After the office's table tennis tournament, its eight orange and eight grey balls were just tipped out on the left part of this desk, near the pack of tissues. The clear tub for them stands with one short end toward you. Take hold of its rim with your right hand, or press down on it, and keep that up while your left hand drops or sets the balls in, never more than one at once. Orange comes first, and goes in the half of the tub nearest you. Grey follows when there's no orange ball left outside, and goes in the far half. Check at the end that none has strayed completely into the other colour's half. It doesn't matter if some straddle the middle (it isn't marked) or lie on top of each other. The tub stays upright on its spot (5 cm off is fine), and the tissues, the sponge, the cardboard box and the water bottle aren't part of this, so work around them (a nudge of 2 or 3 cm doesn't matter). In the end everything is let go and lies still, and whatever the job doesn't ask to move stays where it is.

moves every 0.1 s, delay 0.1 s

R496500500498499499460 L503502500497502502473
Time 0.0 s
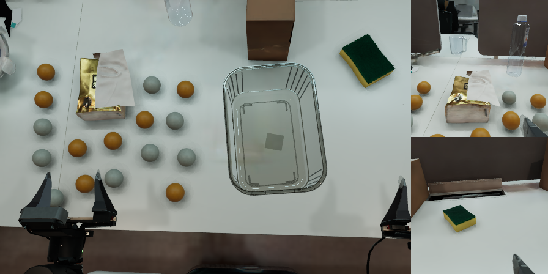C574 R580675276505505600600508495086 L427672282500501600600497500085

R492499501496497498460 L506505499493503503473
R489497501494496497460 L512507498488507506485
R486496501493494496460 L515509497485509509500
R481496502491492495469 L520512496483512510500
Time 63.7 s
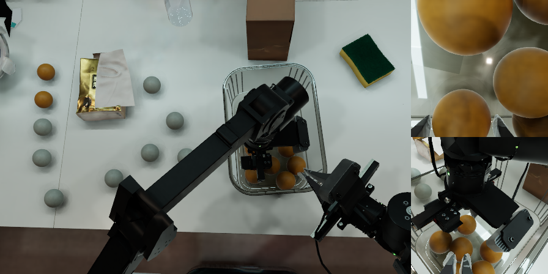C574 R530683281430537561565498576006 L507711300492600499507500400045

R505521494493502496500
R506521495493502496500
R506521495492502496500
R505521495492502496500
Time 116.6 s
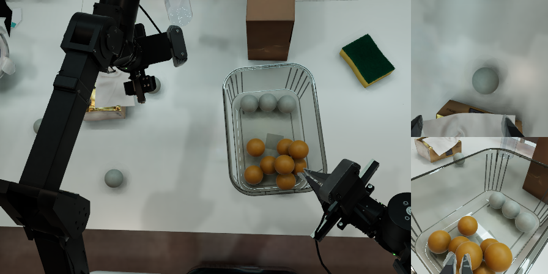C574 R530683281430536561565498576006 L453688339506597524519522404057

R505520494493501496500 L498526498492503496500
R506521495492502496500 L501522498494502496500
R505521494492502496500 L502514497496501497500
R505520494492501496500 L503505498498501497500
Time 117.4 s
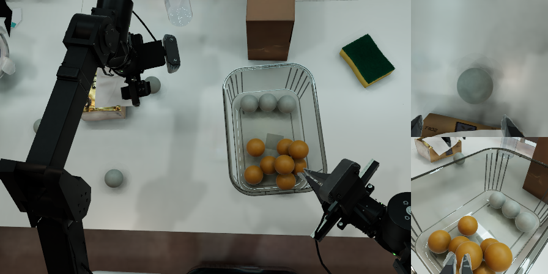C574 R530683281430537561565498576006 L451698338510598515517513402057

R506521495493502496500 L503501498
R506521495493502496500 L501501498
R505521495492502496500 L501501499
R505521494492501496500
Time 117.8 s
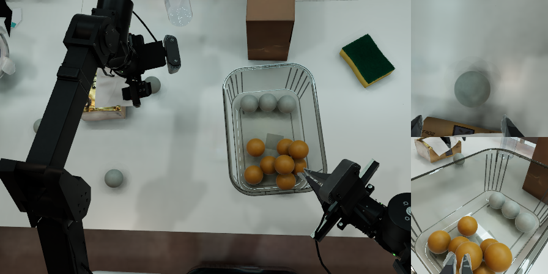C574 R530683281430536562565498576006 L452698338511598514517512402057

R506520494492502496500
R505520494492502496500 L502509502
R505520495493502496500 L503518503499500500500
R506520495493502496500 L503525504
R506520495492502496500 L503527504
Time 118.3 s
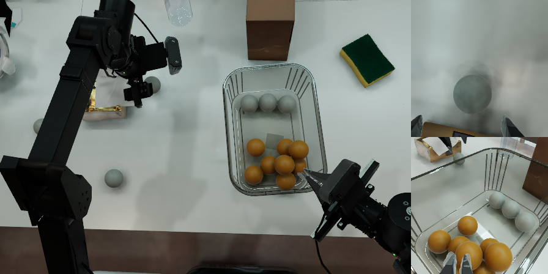C574 R530683281430536562565498576006 L452702338512598513517511402057

R505521495492502496500 L503522504
R505520494493501496500 L503518503
R506520494493502496500 L502513502
R505520494493501496500 L502511502
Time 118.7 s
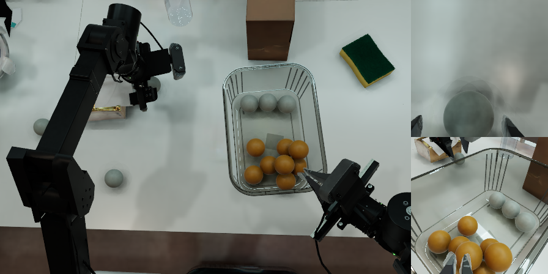C574 R530683281430536562565498576006 L452709339512599513516511402057

R505521494492501496500 L501507502500500501467
R505521494492501496500 L501505501499500501467
R505520494493502496500 L500503500500499501481
R505520494493502496500 L500502499500499501493
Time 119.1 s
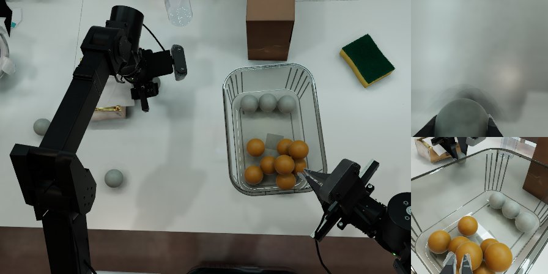C574 R530683281430536561565498576006 L453711340512599513516511402033

R506521495493502496500 L500502500500499501493
R506521495492502496500 L500502500499500501493
R505521495492502496500
R505521494492501496500
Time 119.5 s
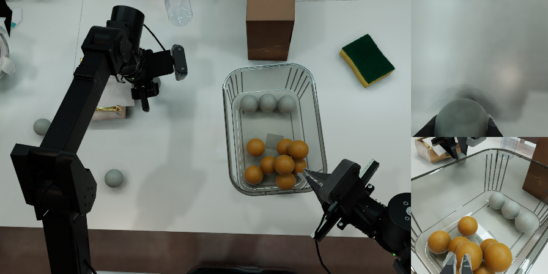C574 R530683281430536562565498576006 L453711340511599513516511402033

R505520495492502496500
R505520494492502496500
R506520495493502496500
R506520495493502496500
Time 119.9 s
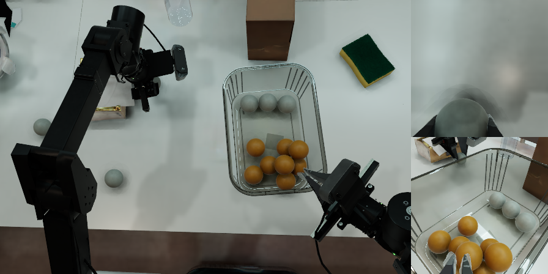C574 R530683281430536561565498576006 L453712340511599512516511402033

R505520494493502496500
R505521494492502496500
R506521495492502496500
R506521495492502496500 L501489500502500499490
R505520494493502496500 L502479500503500499490
R505520494493502496500 L510459498506501499490
R506521495492502496500 L518443498509501499490
R506520495492502496500 L531438495510501498490
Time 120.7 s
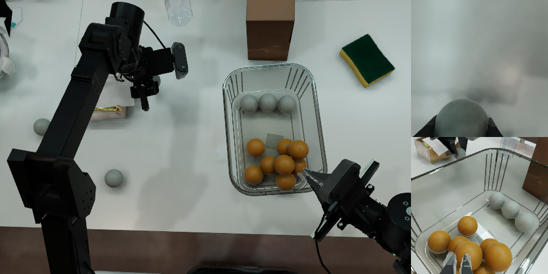C574 R530683281430536562565498576006 L455704339511598515515513402033

R505520494492502496500 L538442491510501498490
R505520494493501496500 L546451486509501499490
R506520495493502496500 L550455485509500499490
R505520495493501496500 L553462482508500499490
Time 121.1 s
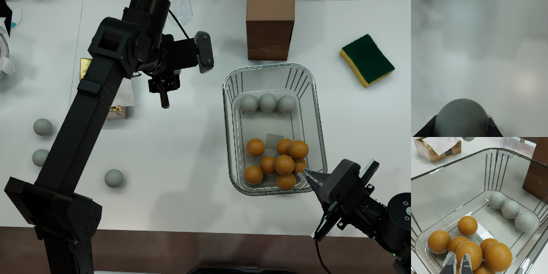C574 R530683281430536562565498576006 L471685335513596526512525404033

R505521494492501496500 L554467480507500498490
R505521494492501496500 L555476478507499498490
R505520494493502496500 L557485477507499498490
R505520494493502496500 L552506479506499499490
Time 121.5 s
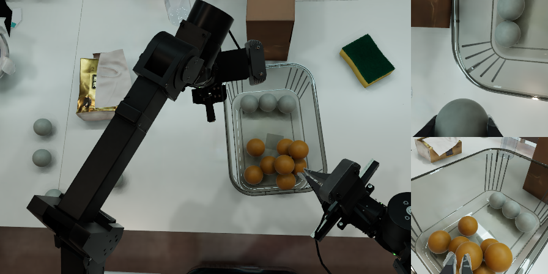C574 R530683281430536561565498576006 L493676326515593533510532406033

R506521495493502496500 L548523482506499498490
R506521495492502496500 L533537490505499498490
R505521494492502496500 L523538498506498496490
R505521494492502496500 L513531505506498496490
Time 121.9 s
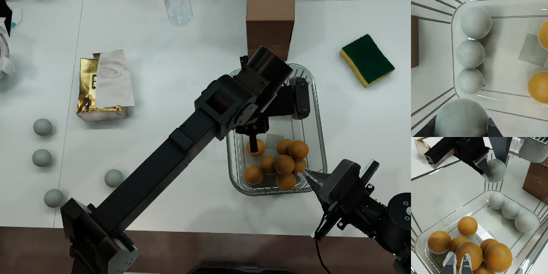C574 R530683281430536562565498576006 L510690317514593535508534406033

R506520495493502496500 L510525506506499496490
R506520495492502496500 L508520506505500497490
R506520495492502496500 L506518505504500497490
R505520494492502496500 L504514506504499497490
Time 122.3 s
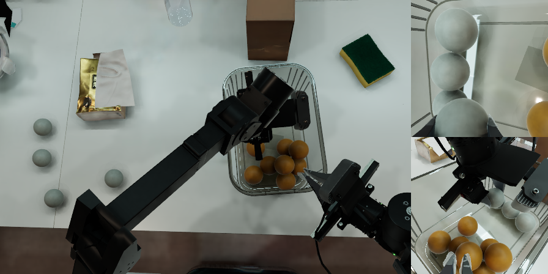C574 R530683281430536561565498576006 L512702317516591538509537408033

R505520494493502496500 L503512505503500498490
R505520495493502496500 L503509505503500498490
R506521495492502496500 L503508505
R506521495492502496500 L502503505502500499514
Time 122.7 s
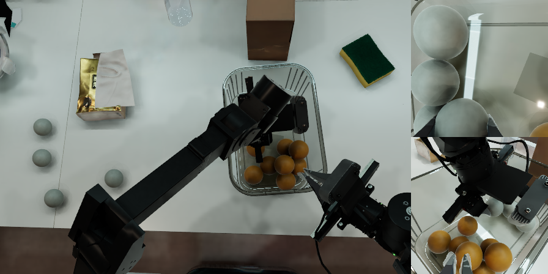C574 R530683281430536562565498576006 L513708317517590539510538408032

R505521494492502496500 L501498504502500499514
R505520494493502496500 L501495504502500499510
R506520495493502496500 L501495504
R506521495492502496500 L501495503
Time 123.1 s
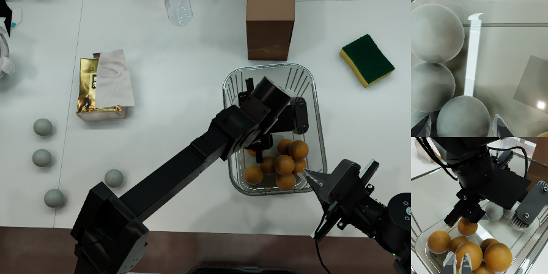C574 R530683281430536562565498576006 L513710318517590539510538408046

R506521495492502496500 L501495503
R505520494492501496500 L501495503
R505520494492501496500 L500496502
R505520494493502496500 L500497501
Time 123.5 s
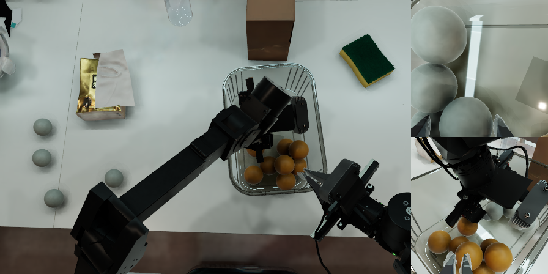C574 R530683281430536561565498576006 L513710318517590540510539408046

R505520494493502496500 L501497501
R506520495493502496500
R506520495492502496500
R505521495492502496500
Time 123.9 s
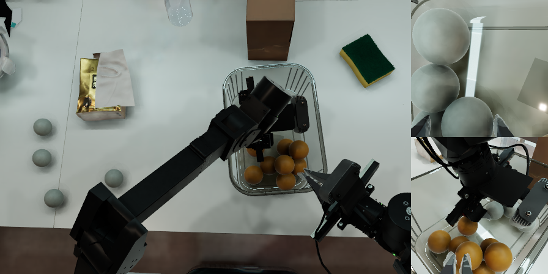C574 R530683281430536562565498576006 L513709318517590541510539409046

R505521494493501496500
R505521494493502496500
R505520494493501496500
R506520495492502496500
R505521494492502496500 L498488497498497499500
R505520494492501496500 L497477493497495498500
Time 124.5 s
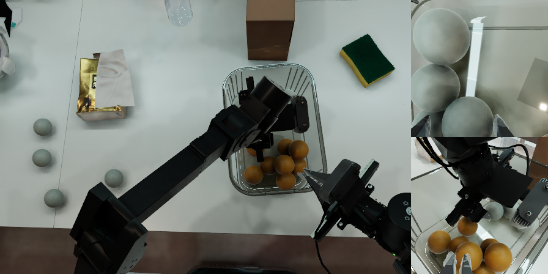C574 R530683281430536562565498576006 L513708318517590540510539409046

R506520495493502496500 L494460487495491495500
R505520494493501496500 L491451482492488494500
R505521494493502496500 L484446476490487494500
R505521494492502496500 L478446472489486494500
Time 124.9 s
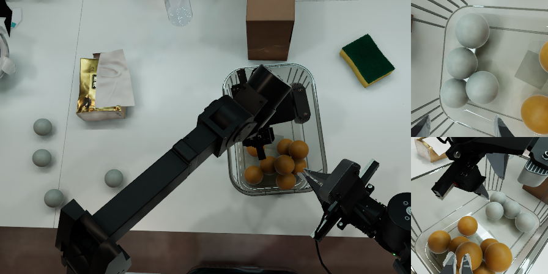C574 R530683281430536562565498576006 L510691315518591538523534409046

R506521495492502496500 L464458470489486495512
R506520495492502496500 L453468469490486495512
R505520495493502496500 L443487471491486497506
R505520494493501496500 L440501473492487497500
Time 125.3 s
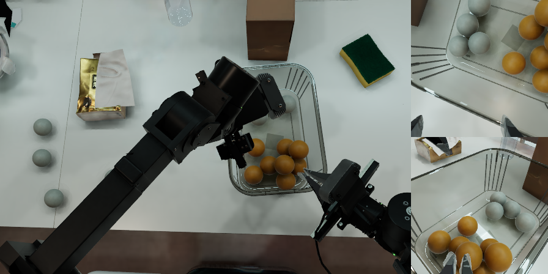C574 R530683281430536562565498576006 L496674305519593532540523411057

R506520495492502496500 L439512476493488497500
R505520494492502496500 L441514479494488496500
R505520494493501496500 L443516481495488496500
R506520495493502496500 L443518481495488496500
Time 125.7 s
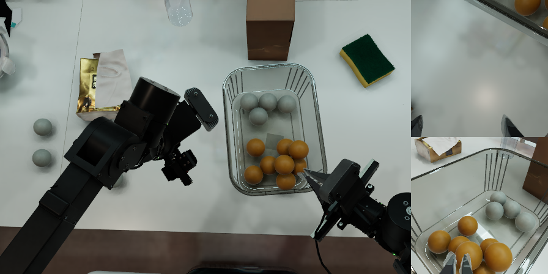C574 R530683281430536561565498576006 L470676296516595528557514419057

R505521494492502496500 L443521481495488496500
R505521494493501496500 L444524481494488496500
R506521495493502496500 L450527483494488496500
R505521494492502496500 L456529484495488496500
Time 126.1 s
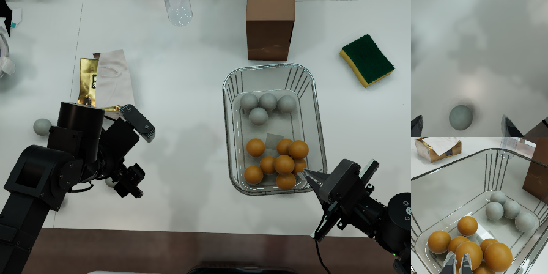C574 R530683281430536562565498576006 L446684289515596525572507431057

R505521494492502496500 L468528488496491496500
R506521495492502496500 L477527491496492496500
R506520495493502496500 L489524495497494496500
R505520494492502496500 L495522497498495497500
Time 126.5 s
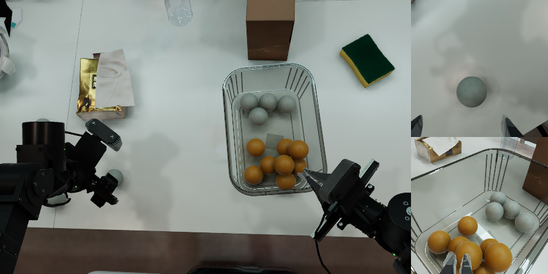C574 R530683281430536562565498576006 L433693285514596523581502441057

R505521494492502496500 L500514499499498498500
R506520495492502496500 L501508499
R506520495493502496500 L502504499
R505520495493502496500 L502504498
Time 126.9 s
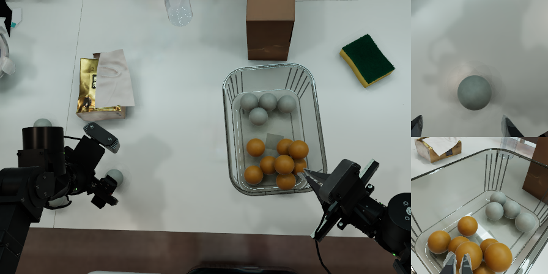C574 R530683281430536562565498576006 L432697285514596523582502443057

R505520494492502496500 L502504498
R506521495492502496500 L502504498
R506521495493502496500 L502503499
R505520495493502496500 L501502499
R505521494492501496500
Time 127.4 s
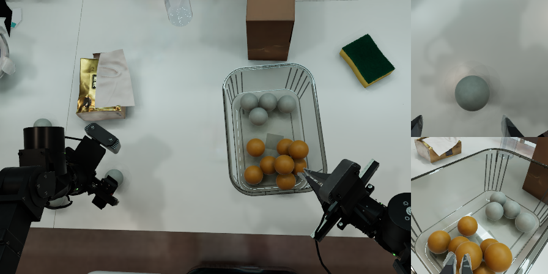C574 R530683281430536562565498576006 L432698285515596522582500443057

R506521495492502496500
R505520494492502496500
R505520494493502496500
R506520495493502496500 L502510502
R506520495492502496500 L503519503
R505521495492502496500 L503523504
R505520494492501496500 L503522506
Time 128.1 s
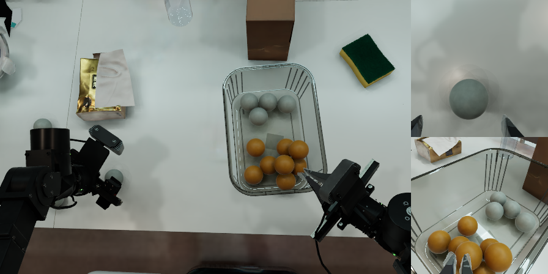C574 R530683281430536562565498576006 L433703284516597521583499444057

R505520494492502496500 L502518506
R505520494493502496500 L501514505
R506520495493502496500 L500510504
R506521495492502496500 L500509503
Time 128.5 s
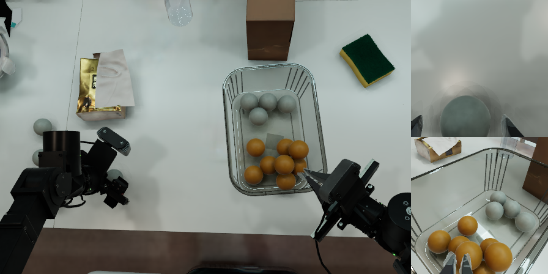C574 R530683281430536562565498576006 L434710286516596521582499443057

R505521495492502496500 L500505502500500500468
R505521494493501496500 L500501501500500500468
R506520494493502496500 L500500501500500500481
R505520494492502496500 L500499501500500500492
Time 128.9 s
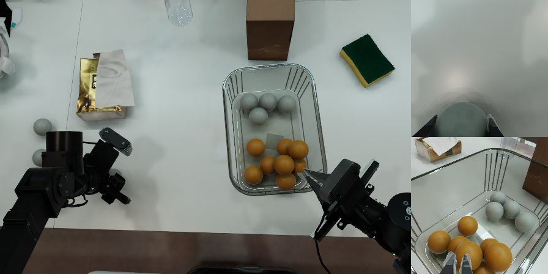C574 R530683281430536562565498576006 L434712286516596521583499444034

R505520494492502496500 L500499501500500500492
R506520495492502496500 L500499500500500500492
R506520495493502496500
R505520495493502497500
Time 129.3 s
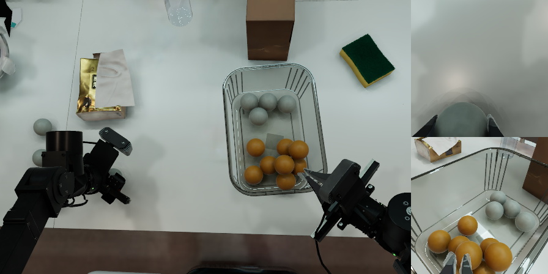C574 R530683281430537562565498576006 L434712286516596521583499444034

R505521495493501496500
R505520495492501496500
R505520494492502496500
R505520494493502496500
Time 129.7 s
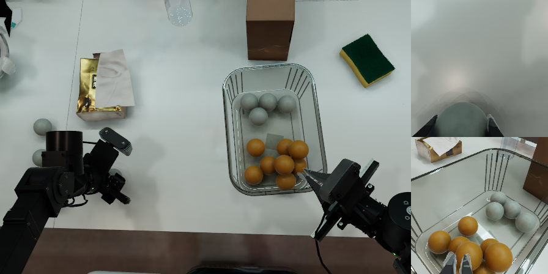C574 R530683281430536561565498576006 L434712286516596521583498444034

R506521495493502496500
R506521495493502496500
R505520494492502496500
R505520494492502496500 L503490502501503500490
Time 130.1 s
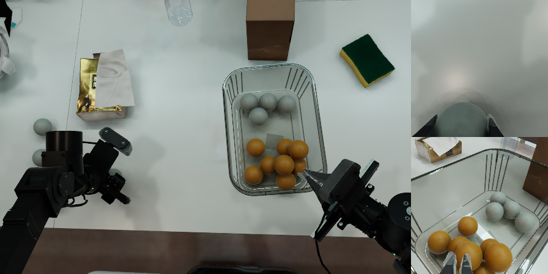C574 R530683281430536561565498576006 L434712286516596521583499444034

R506520495492502496500 L507479503502506500490
R506520495493502496500 L522466506503511499490
R505520495493502496500 L534459507503515499490
R505521494493502496500 L546459509504517499490
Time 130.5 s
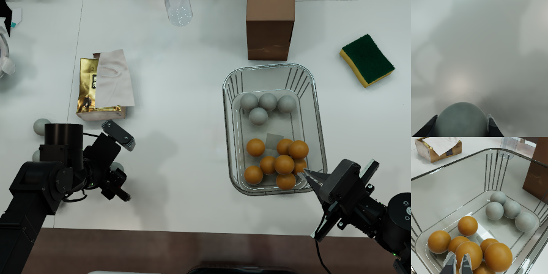C574 R530683281430536561565498576006 L439702289518596523577500437034

R506521495492502496500 L552463510504517499490
R506521495492502496500 L555468511504516500490
R505521494492502496500 L555471513504514500490
R505520494492502496500 L556474515504513500490
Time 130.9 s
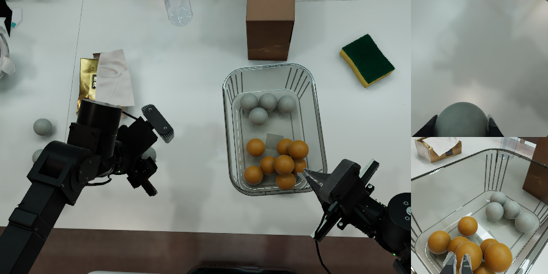C574 R530683281430536562565498576006 L460686293526593525560504420034

R506520495492502496500 L558476516505513500490
R506520495493502496500 L559480518506513501490
R505520495493502496500 L559482520506513501490
R505521494492502496500 L559490523506514501490
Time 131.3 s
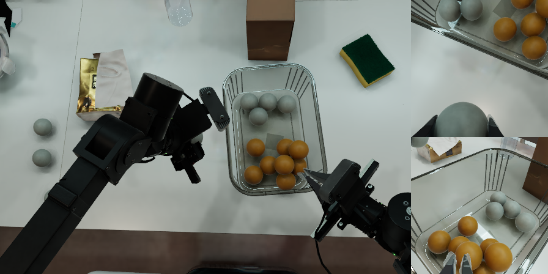C574 R530683281430536561565498576006 L484676300532591526544509411034

R506521495492502496500 L560496525507514501490
R506521495492502496500 L556514526508515502490
R505521494493502496500 L552527527509517502490
R505520494493502496500 L541540525509516502490
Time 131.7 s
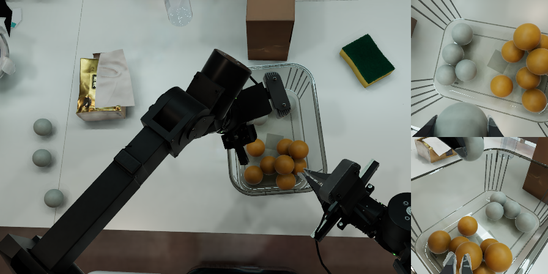C574 R530683281430536562565498576006 L508678308537589526526516405034

R506521495492502496500 L533545523510515501490
R506521495492502496500 L524541518509513500490
R505520494492502496500 L519537514508512500490
R505520494492501496500 L514529510507510499490
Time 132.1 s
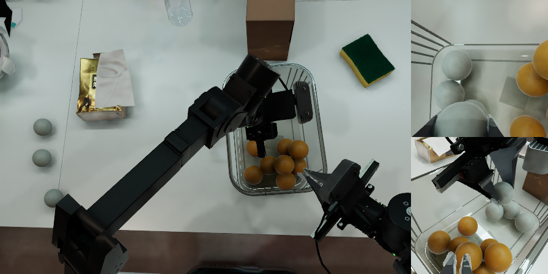C574 R530683281430536562565498576006 L519695315540588527509525404034

R506520495492502496500 L512525508506508499490
R505520495493502496500 L510520506505506500490
R505520495493502496500 L508518504504505500490
R505521495492502496500 L507515503503504500490
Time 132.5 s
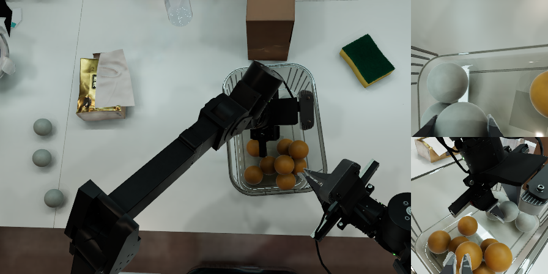C574 R530683281430536561565498576006 L522704317542586528501530405034

R506521495492502496500 L506513503503504500490
R506520495492502496500 L504508502502503499514
R505520494493502496500 L503503501501502499513
R505520494493502496500 L502501501501501499509
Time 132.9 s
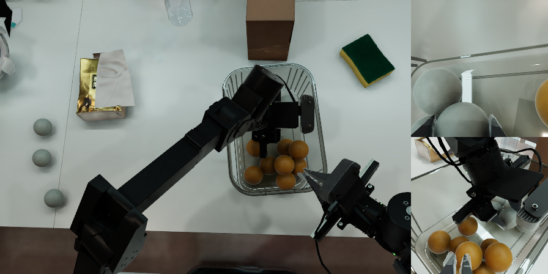C574 R530683281430536561565498576006 L523708318543586528498532405041

R506521495492502496500 L502501501
R506520495492502496500 L502501501
R505521494492502496500
R505520494493502496500
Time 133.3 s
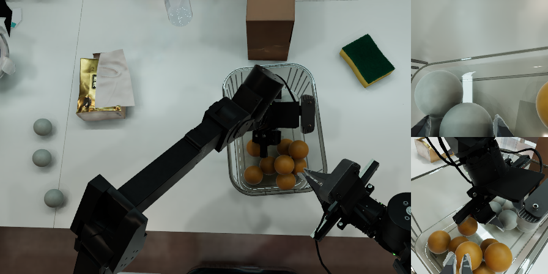C574 R530683281430536561565498576006 L524708318544585528498533406046

R506520495493502496500
R506521495492502496500
R505520495492502496500
R505521494492501496500
R506520495493502496500
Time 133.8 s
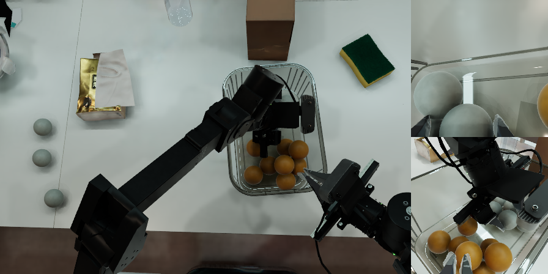C574 R530683281430536562565498576006 L524709318544585529497533406046

R505520494493501496500
R505520494493502496500
R505520494493502496500
R506520495493502496500
R506521495492502496500
R505521495492502496500
R505521494492501496500 L497489498499498500500
R506520494493502496500 L494479496497496500500
R505520494493502496500 L487459492496491500500
R505520494492502496500 L482444491495488498500
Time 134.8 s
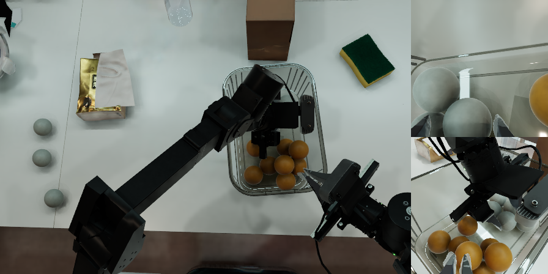C574 R530683281430536562565498576006 L522705317542586527499530405046

R506520495492502496500 L473440486493485498500
R506520495492502496500 L466444482492483499500
R505520495493502496500 L455454477491481500512
R505520495493501496500 L448462475491480500512
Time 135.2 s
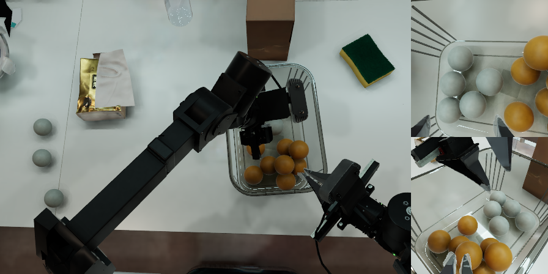C574 R530683281430537562566498576006 L513684311540587528517523404049

R505521495493502496500 L441477474491479500506
R505521494493501496500 L437489473491479500500
R506520495493502496500 L436498474492480500500
R505520494492502496500 L437501476492480500500
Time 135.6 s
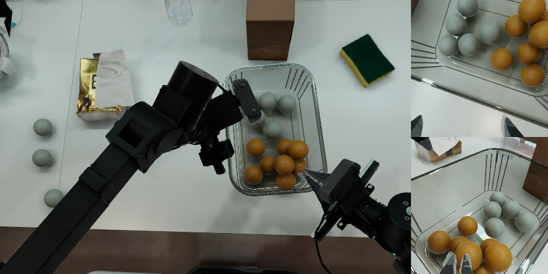C574 R530683281430536562565498576006 L490675302533590528540513409057

R505520494492502496500 L438505477493480500500
R506520495492502496500 L438508477493480500500
R506520495493502496500 L439509477494480500500
R505520495493502496500 L439510478494480500500
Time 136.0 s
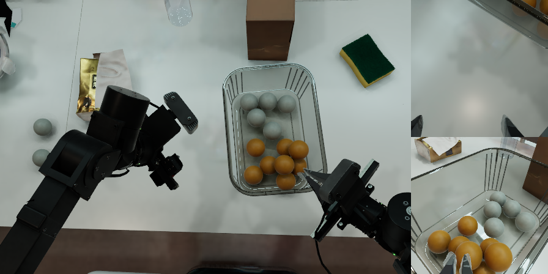C574 R530683281430536561565498576006 L466677294526593528562506422057

R505520494493502496500 L439512478494480500500
R506521495493502496500 L439514478494479500500
R506521495492502496500 L440515478495480500500
R505521494492502496500 L440515478495480500500
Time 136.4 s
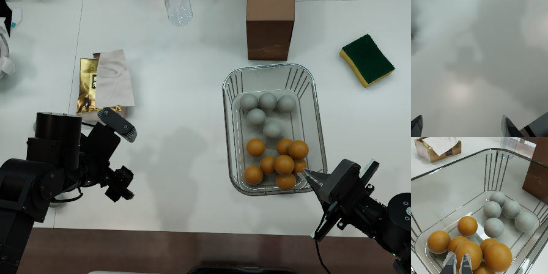C574 R530683281430536562565498576006 L441682287518594528582501443057

R505520494492501496500 L441516479496480500500
R506520495492502496500 L442517479496480500500
R505520494493501496500 L446518481497482500500
R505520494493501496500 L450518483498483500500
